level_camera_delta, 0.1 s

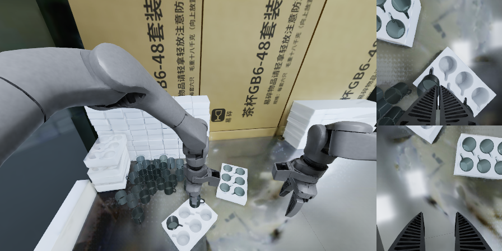R 387 595 335, 0 100 1, 22 -1 98, 74. L 26 671 389, 0 100 0, -11 0 -99, 5. Base. Camera 778, 0 55 84, 100 0 0

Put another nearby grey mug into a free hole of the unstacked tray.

R500500500500500500499 L500507501500500500495 B500500500
